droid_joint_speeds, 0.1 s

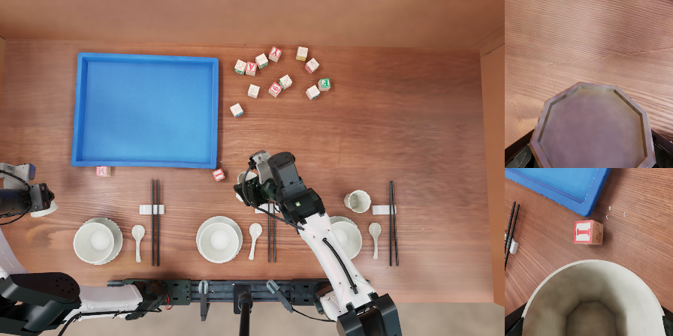R joints 24 96 62 -27 -30 12, 320 -10 111, 16 63 -76, 38 -75 -54, 63. L joints 46 116 98 -67 -5 34, 268 554 109, 0 10 -99, 22 -97 -10, 58. Camera 296 -4 940, 8 -3 -100, 2 -100 3

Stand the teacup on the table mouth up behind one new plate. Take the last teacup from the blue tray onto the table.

[0.09, -0.17, -0.37, 0.38, -0.09, -0.53, 0.75, 0.17, 0.18, 0.19, -0.30, -0.28, 0.29, 0.81]
